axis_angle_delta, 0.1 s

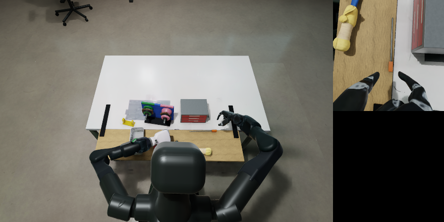R 547 -282 135, -10 38 -92, 99 9 -8, 33, tips 8 89 174, 9 141 189, -5 90 119, -23 94 124, -42 95 121. L 440 64 73, 52 7 -85, 22 -97 6, 16, tips -14 113 164, -14 157 172, 1 110 113, 22 112 112, 38 116 113. Camera -89 12 1257, 53 4 -85, 4 -100 -1

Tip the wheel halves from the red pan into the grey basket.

right rotation: 0.68 -0.70 -0.20 0.1; gripper: 3.0; thumb: 0.0 -0.1 0.0; index: 0.0 0.0 0.0; little: 0.0 0.0 0.0
left position: 0.2 -0.3 -0.1; rotation: 0.68 -0.70 -0.20 0.4; gripper: 0.0; thumb: 0.0 0.0 0.0; index: 0.0 0.1 0.0; little: 0.0 0.0 0.0
